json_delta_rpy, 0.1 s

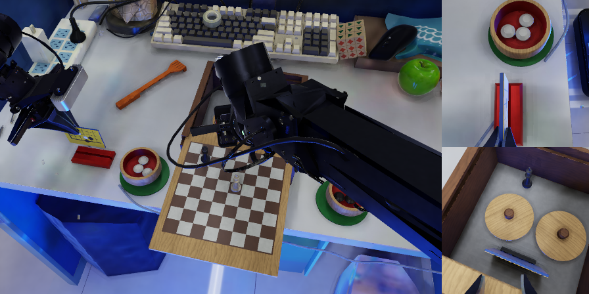R 459 -10 134, 62 19 -76, 30 -95 0, 25. L 440 282 93, -3 -57 -82, -100 5 0, 3. Camera 75 -28 605, 57 8 -82, 13 -99 0

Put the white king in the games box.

{"right": {"position": {"x": -6.8, "y": 0.5, "z": 3.2}, "rotation": {"roll": 0.1, "pitch": 0.0, "yaw": 0.2}, "grip": 0.30}, "left": {"grip": 0.00}}
